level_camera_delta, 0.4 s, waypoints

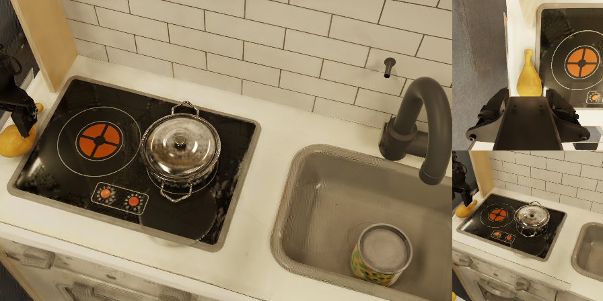R -268 587 406, -1 100 2, 96 1 -29, 55. Camera 653, 0 85 52, 100 0 0

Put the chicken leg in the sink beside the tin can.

R500504498498500499501
